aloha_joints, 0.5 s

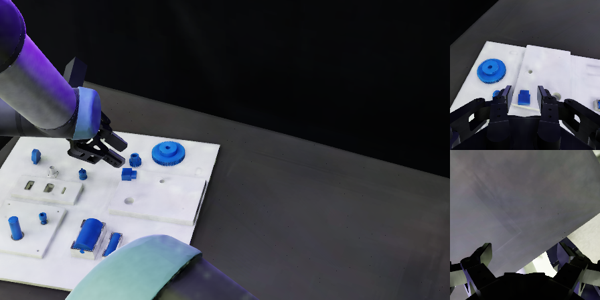R joints -204 -117 116 -89 -90 18, 328 -248 311, -1 1 -100, -67 -75 0, 85. L joints -164 -66 119 -147 -134 84, 513 359 83, 24 -66 -71, -94 -35 0, 35. Camera -317 -148 911, 71 26 -66, 34 -94 0
[-2.856, -1.149, 2.072, -2.564, -2.344, 1.463, 0.41, -3.555, -2.035, 2.023, -1.545, -1.568, 0.312, 1.00]

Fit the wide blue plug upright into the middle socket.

[-2.865, -1.123, 2.071, -2.586, -2.349, 1.470, 0.41, -3.555, -2.035, 2.023, -1.545, -1.568, 0.312, 1.00]
